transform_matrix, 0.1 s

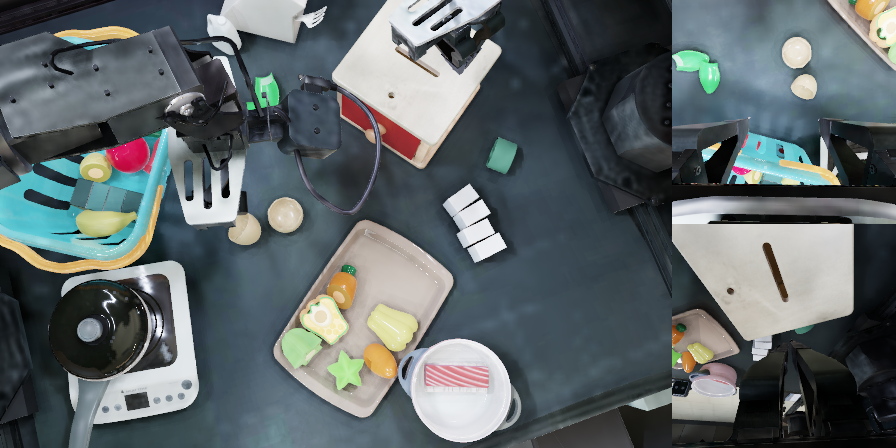R 109 -208 170, -20 -7 -98, 32 -95 0, 0. L 73 64 166, -1 2 -100, -97 23 1, 60. Camera -104 3 707, 16 -6 -99, -32 -95 0
right matrix: 0.925 0.322 -0.201 0.109 0.315 -0.947 -0.067 -0.208 -0.212 -0.002 -0.977 0.170; gripper: 0.000
left matrix: -0.234 -0.972 -0.006 0.073 -0.972 0.234 0.015 0.064 -0.013 0.009 -1.000 0.166; gripper: 0.060

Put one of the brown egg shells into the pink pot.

right matrix: 0.938 0.275 -0.211 0.141 0.268 -0.962 -0.062 -0.230 -0.220 0.001 -0.976 0.161
left matrix: -0.648 -0.762 -0.007 0.074 -0.762 0.648 -0.011 0.058 0.013 -0.002 -1.000 0.171
